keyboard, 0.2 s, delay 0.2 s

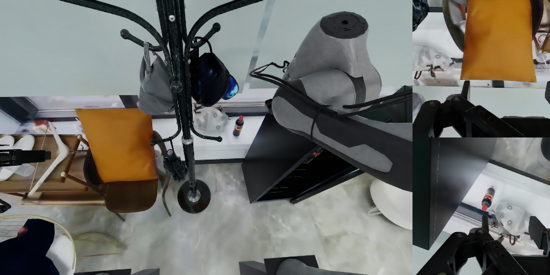R 271 457 418, 12 94 31, -92 22 -32, 52. L -427 405 192, -2 87 49, -100 1 -6, 88. Camera 1617, 2 84 53, 100 -3 0

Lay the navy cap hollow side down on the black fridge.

R> a12 f7 w24 k2 q4 j2 x1
